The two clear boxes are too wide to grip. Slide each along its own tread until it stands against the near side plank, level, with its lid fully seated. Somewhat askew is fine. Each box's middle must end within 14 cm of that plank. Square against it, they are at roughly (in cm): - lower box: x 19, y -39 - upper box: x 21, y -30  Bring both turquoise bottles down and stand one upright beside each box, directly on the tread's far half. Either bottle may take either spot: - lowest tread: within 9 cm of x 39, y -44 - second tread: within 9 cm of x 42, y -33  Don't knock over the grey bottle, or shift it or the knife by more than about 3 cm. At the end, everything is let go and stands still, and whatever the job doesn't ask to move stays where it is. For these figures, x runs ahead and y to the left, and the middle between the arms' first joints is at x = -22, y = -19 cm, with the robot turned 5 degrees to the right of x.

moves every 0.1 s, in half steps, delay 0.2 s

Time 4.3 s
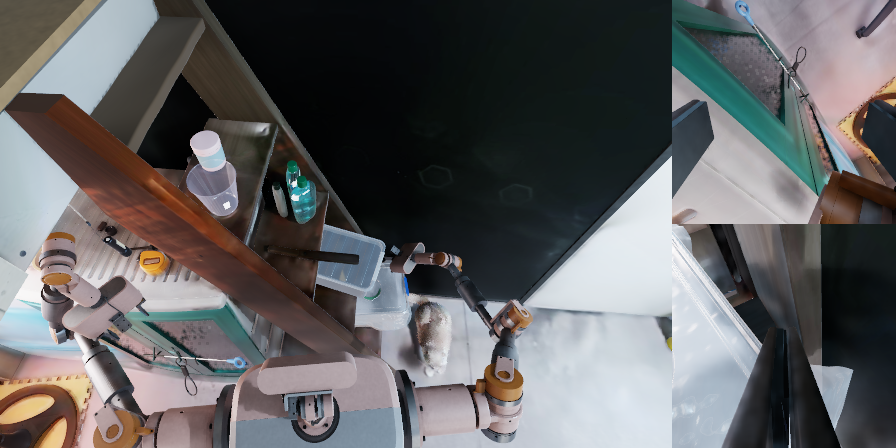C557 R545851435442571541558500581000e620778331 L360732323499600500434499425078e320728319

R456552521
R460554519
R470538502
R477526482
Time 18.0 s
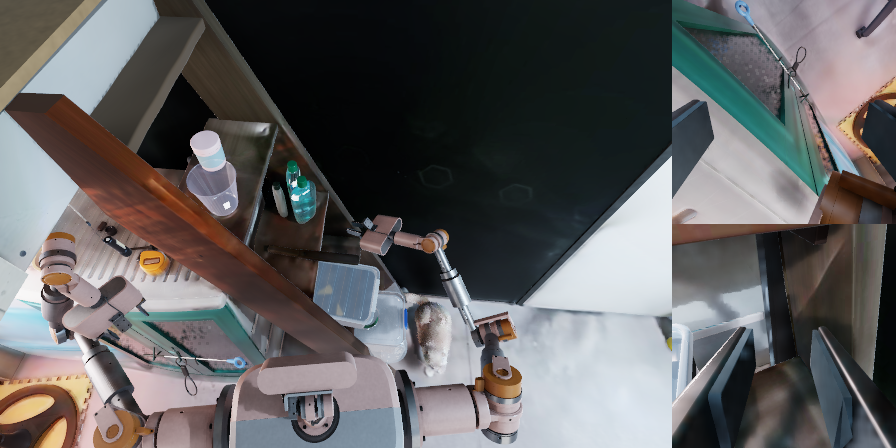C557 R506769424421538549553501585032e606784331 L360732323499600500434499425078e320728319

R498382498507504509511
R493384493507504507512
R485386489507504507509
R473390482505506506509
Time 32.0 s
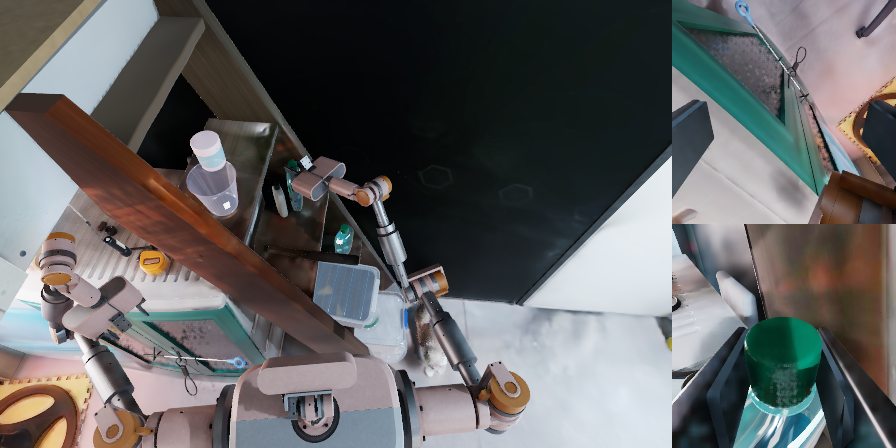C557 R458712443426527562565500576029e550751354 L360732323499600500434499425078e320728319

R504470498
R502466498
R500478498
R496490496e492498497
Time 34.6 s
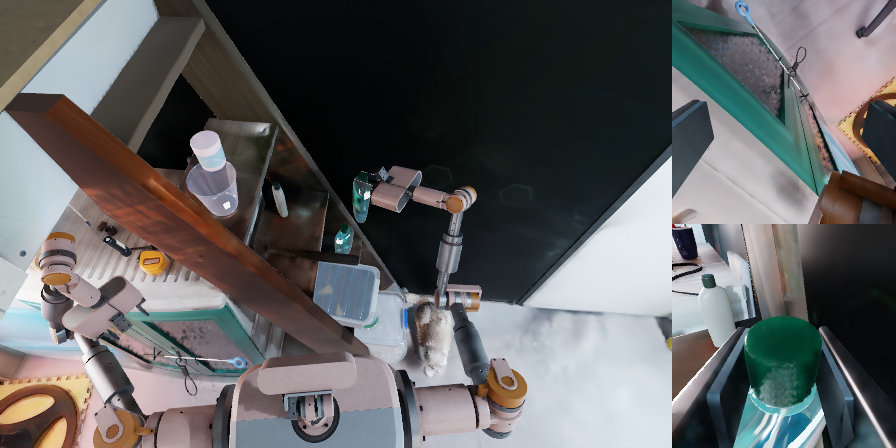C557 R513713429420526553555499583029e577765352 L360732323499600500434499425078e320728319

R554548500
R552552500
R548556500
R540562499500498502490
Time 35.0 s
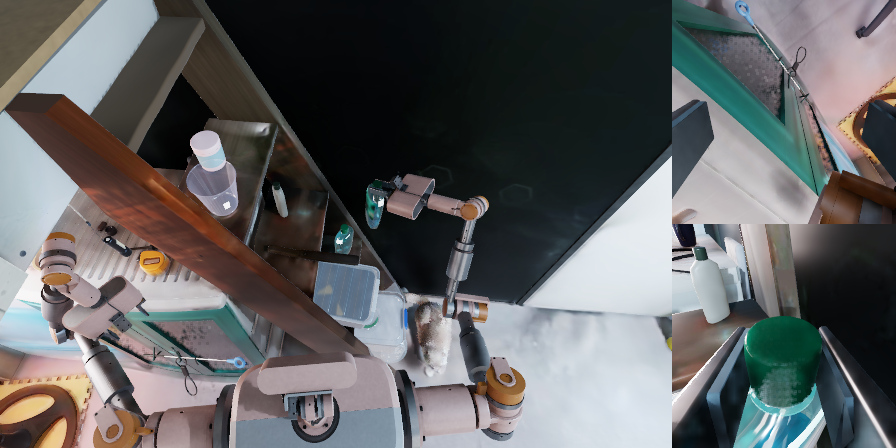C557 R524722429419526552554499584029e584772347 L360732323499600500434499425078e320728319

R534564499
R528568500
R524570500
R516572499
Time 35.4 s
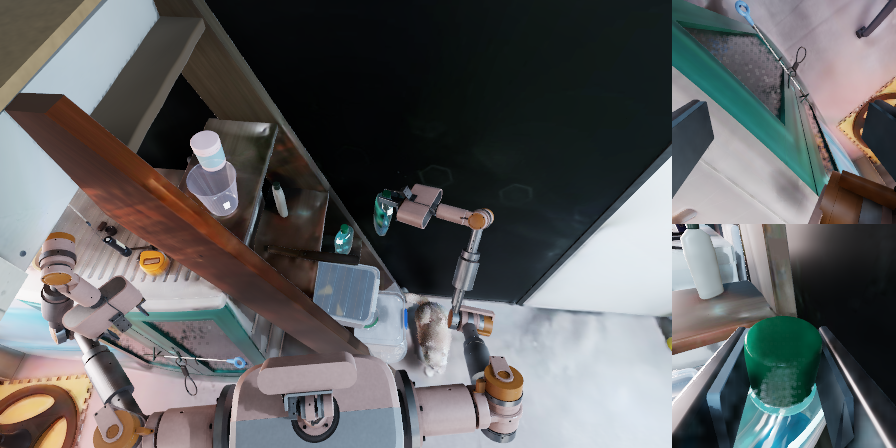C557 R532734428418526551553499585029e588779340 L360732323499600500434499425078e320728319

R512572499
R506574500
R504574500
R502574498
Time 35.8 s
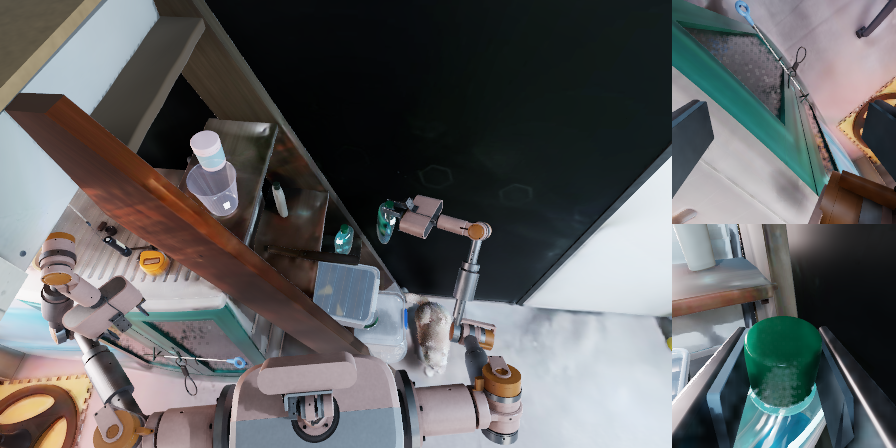C557 R535749429418526552553499585029e589786332 L360732323499600500434499425078e320728319

R498572498
R498572500
R500572500
R500574498
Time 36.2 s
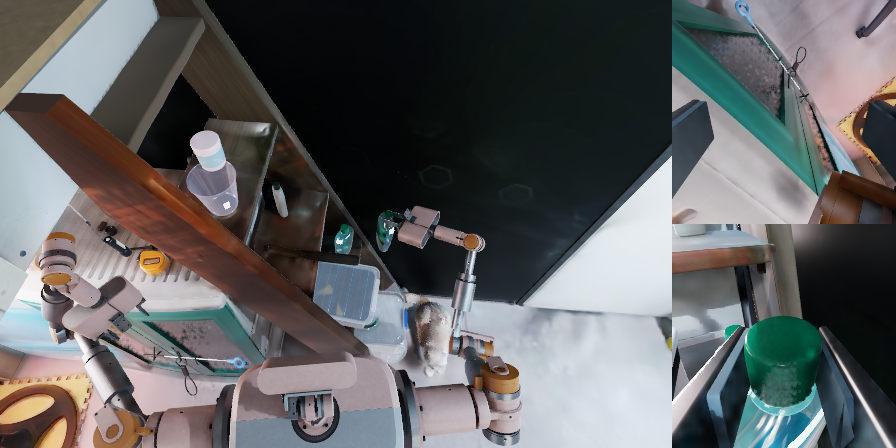C557 R536763428418526552553499585029e589792324 L360732323499600500434499425078e320728319

R498574498
R498574500
R498572500
R498572498
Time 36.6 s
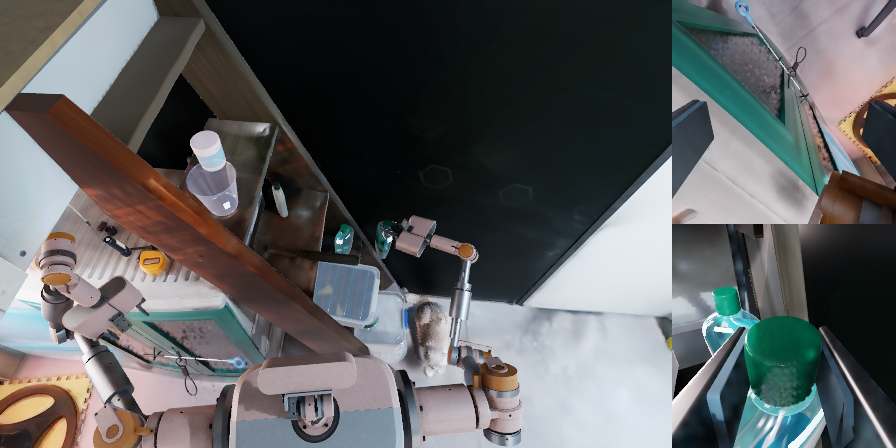C557 R536778428418526552553499585029e588796317 L360732323499600500434499425078e320728319

R498572498
R500572500
R498572500
R498572498
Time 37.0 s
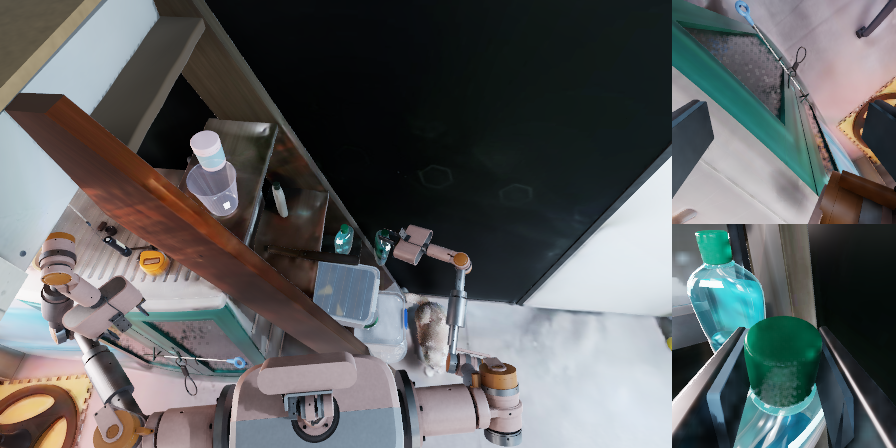C557 R535791428418526552553499585029e586798313 L360732323499600500434499425078e320728319

R498572498
R500572500
R498572500
R498572500498502500490
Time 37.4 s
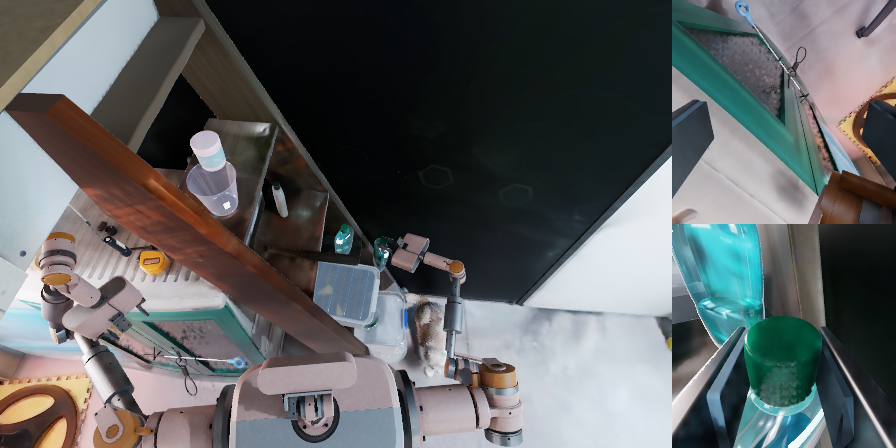C557 R535805428418526552553499585029e585800309 L360732323499600500434499425078e320728319

R498570500
R496572498498504502490
R496572500498508502490
R496570500498508502490
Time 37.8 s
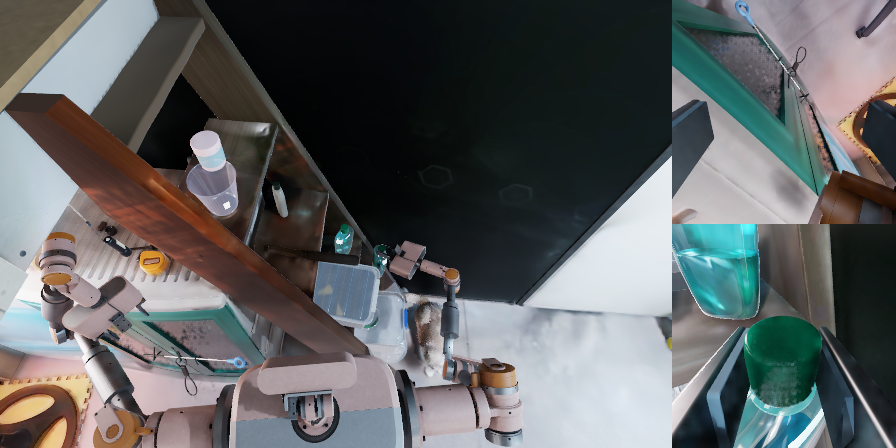C557 R535820428419526552554499584029e584800308 L360732323499600500434499425078e320728319

R496572498498506502490
R494572500498506502490
R492570499498506502490
R494540500
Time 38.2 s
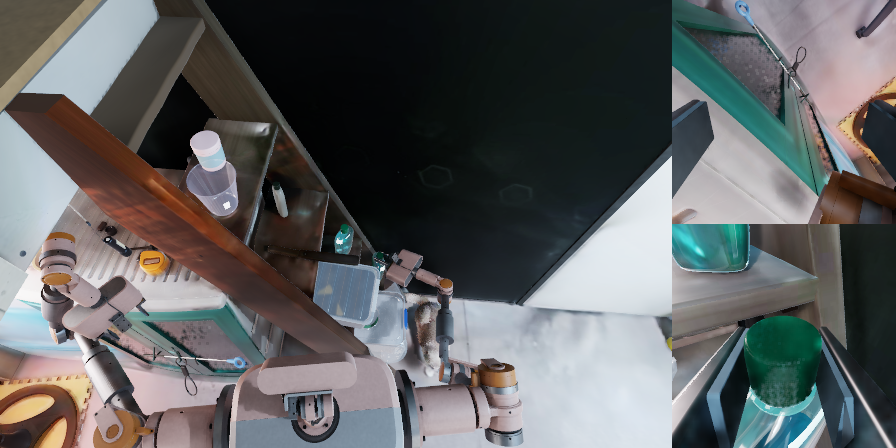C557 R535835428421526556558499582029e581801306 L360732323499600500434499425078e320728319

R494534502
R492540501500502500490
R492542499
R494524500
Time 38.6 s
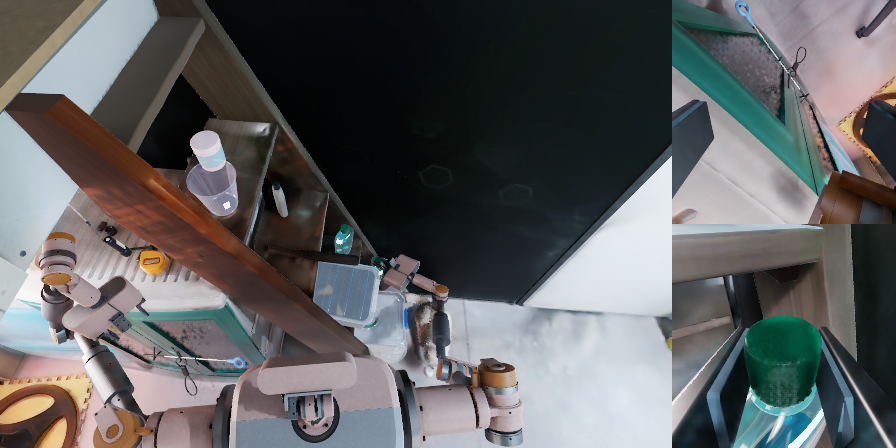C557 R533846429423526558560499580029e579800308 L360732323499600500434499425078e320728319

R496518502500502502490
R494520502
R494520500
R496516500
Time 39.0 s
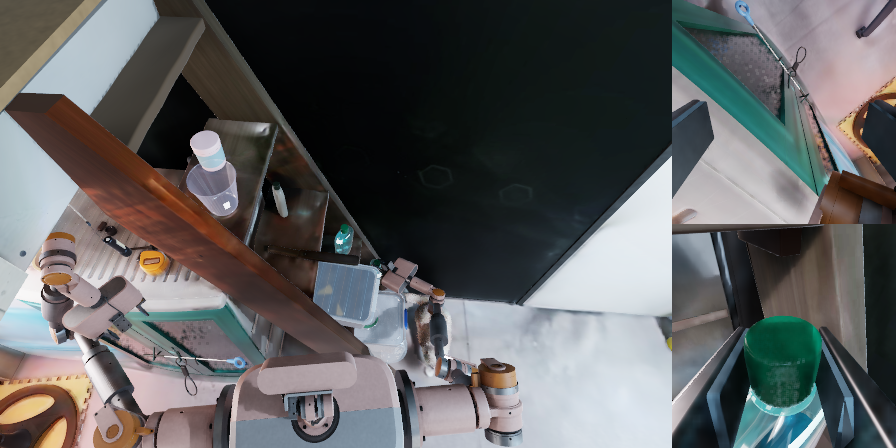C557 R533851429424526559561499579028e578800309 L360732323499600500434499425078e320728319

R498512502
R496512502
R498512500
R498512500
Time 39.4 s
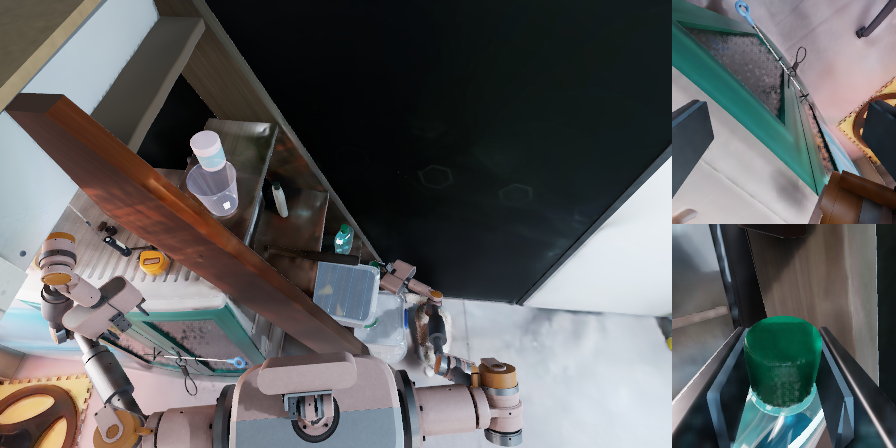C557 R531856429424526559561500579028e578799311 L360732323499600500434499425078e320728319

R498508500
R498502500500502502520
R498500500500502500520
R500500500500500500514
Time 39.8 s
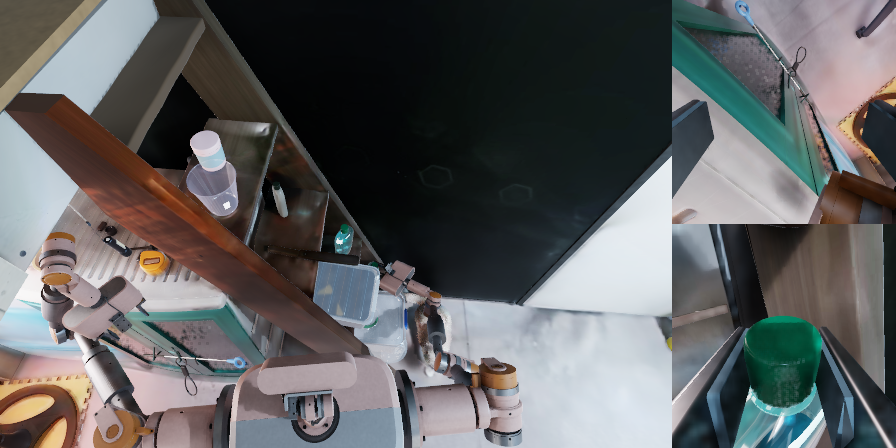C557 R531857429424526559561500579028e578798313 L360732323499600500434499425078e320728319

hold
hold
hold
hold
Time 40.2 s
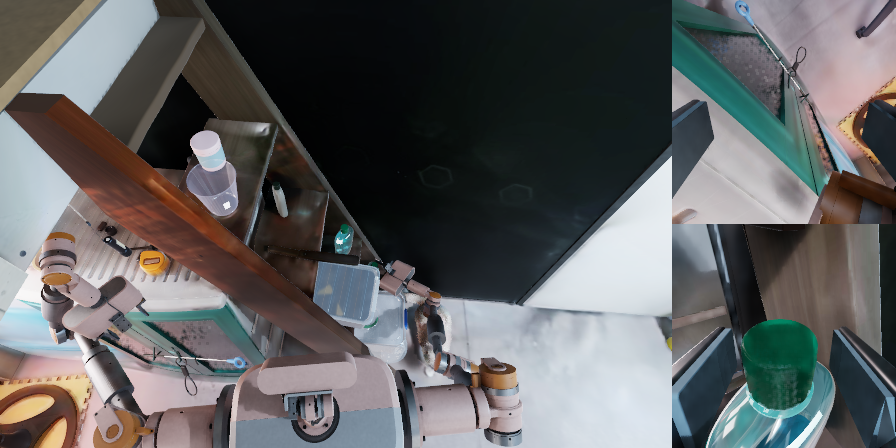C557 R531857429424525560562500578048e578798312 L360732323499600500434499425078e320728319

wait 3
R517494485500500500507
R536488471500500500507
R549484464500500498508
R551480462500500498506
R555464468498500496505
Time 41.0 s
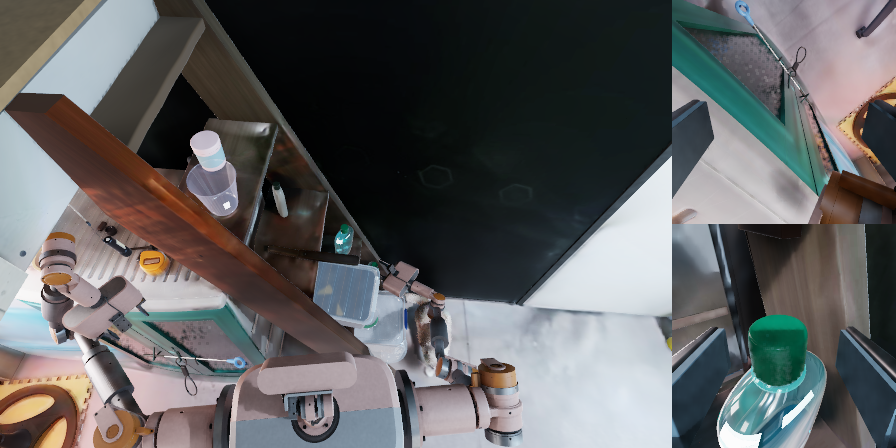C557 R535855426424525560562501578056e579800308 L360732323499600500434499425078e320728319

R558450475496500494500
R562434483497500490500
R561428485495500488500
R549440488497498490500
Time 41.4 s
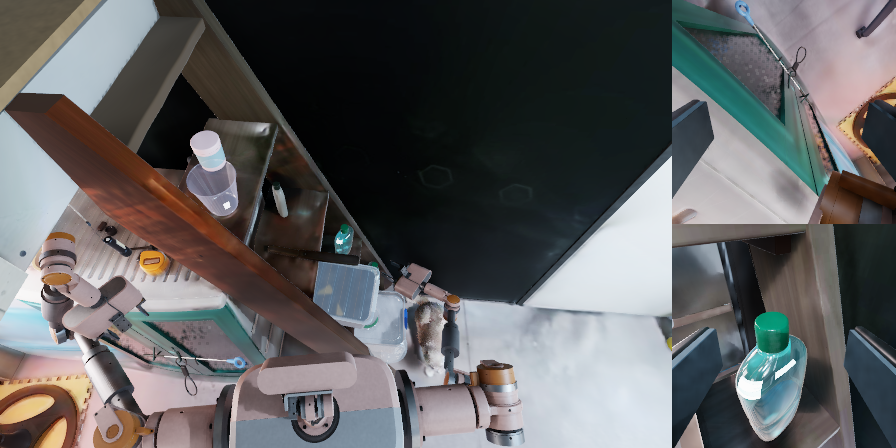C557 R547846420425528560563502578063e585803299 L360732323499600500434499425078e320728319

R539452491499498492500
R522476496
R508492499
hold
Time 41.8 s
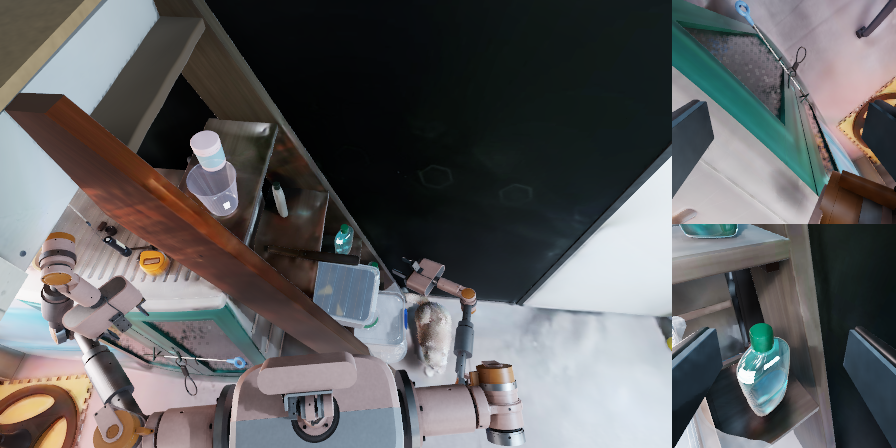C557 R555836418426534558562501578063e591804295 L360732323499600500434499425078e320728319

hold
hold
hold
hold
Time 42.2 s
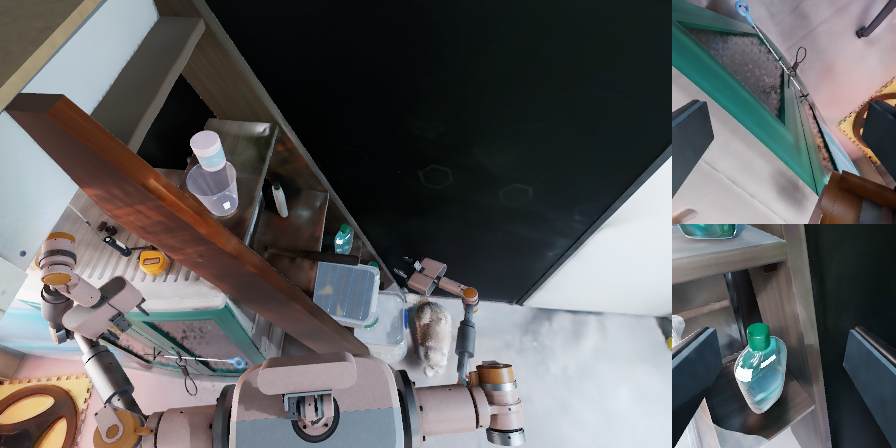C557 R557834418427535558562500578063e592804295 L360732323499600500434499425078e320728319

hold
hold
hold
hold
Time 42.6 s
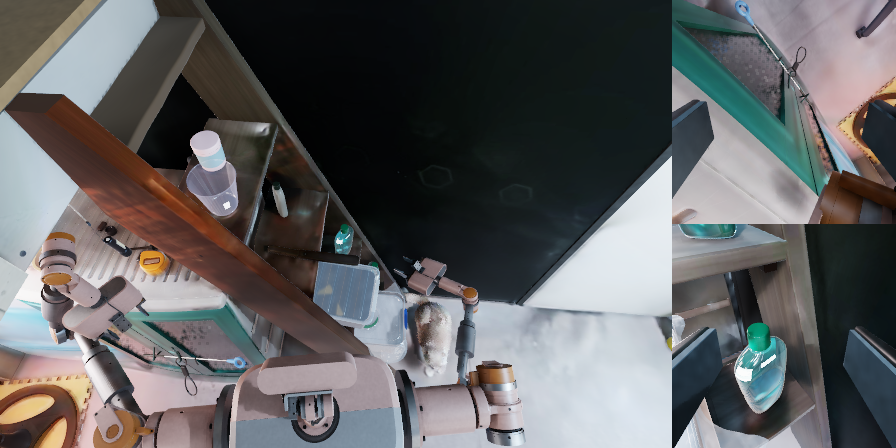C557 R557834418427535558562500578063e592804295 L360732323499600500434499425078e320728319

hold
hold
hold
hold
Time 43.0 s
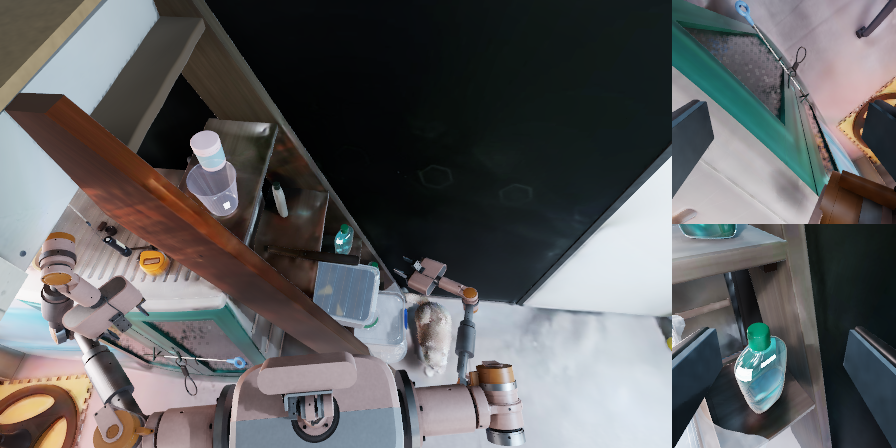C557 R557834418427535558562500578063e592804295 L360732323499600500434499425078e320728319

done
